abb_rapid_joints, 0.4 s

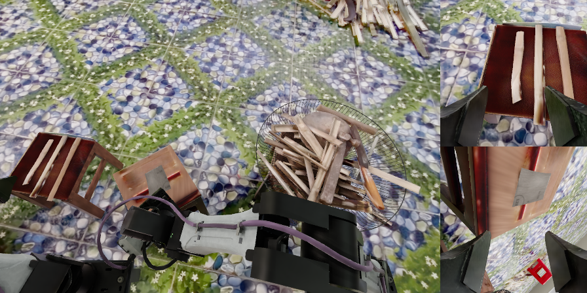R joints 78 129 75 -3 20 -63, 189 150 336, 44 44 -79, 56 55 62, 69. L joints 73 127 54 25 70 46, 257 644 348, 97 -5 -25, -5 -100 0, 70. Camera 23 4 986, 47 -1 -88, 0 -100 2
T_ROB_R: MoveAbsJ [77.6,128.6,75.1,-2.8,19.5,-63.1], vmax, fine, tool0;
T_ROB_R: g_MoveTo 69.0;
T_ROB_L: MoveAbsJ [73.5,127.0,53.9,25.2,70.1,46.3], vmax, fine, tool0;
T_ROB_L: g_MoveTo 70.1;

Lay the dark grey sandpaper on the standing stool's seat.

T_ROB_R: MoveAbsJ [77.5,126.1,75.0,-5.3,19.6,-62.4], vmax, fine, tool0;
T_ROB_R: g_MoveTo 70.0;
T_ROB_L: g_MoveTo 69.8;
